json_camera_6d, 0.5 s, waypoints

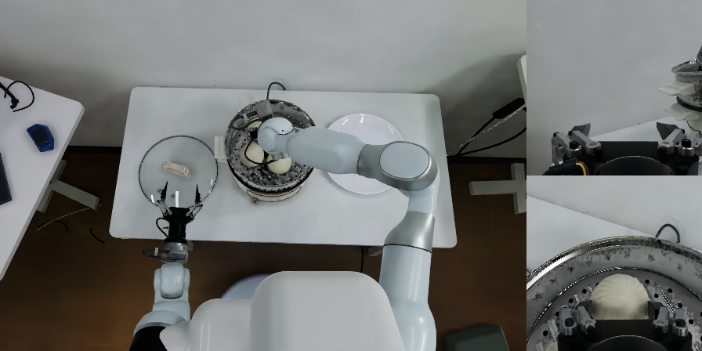R -11 -154 1299, -15 -17 97, 95 -31 9, 71. L -250 27 1215, 2 -92 38, 97 11 22, 90. Camera 1345, -1 -32 -95
{"right": {"position": [-0.011, -0.154, 1.299], "rotation": [-0.285, -0.935, -0.212, 0.946, -0.310, 0.095], "gripper": 0.071}, "left": {"position": [-0.250, 0.027, 1.215], "rotation": [0.243, -0.364, -0.899, 0.970, 0.115, 0.216], "gripper": 0.090}}

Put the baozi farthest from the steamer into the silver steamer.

{"right": {"position": [-0.011, -0.154, 1.299], "rotation": [-0.285, -0.935, -0.212, 0.946, -0.310, 0.095], "gripper": 0.090}, "left": {"position": [-0.250, 0.027, 1.215], "rotation": [0.243, -0.364, -0.899, 0.970, 0.115, 0.216], "gripper": 0.090}}
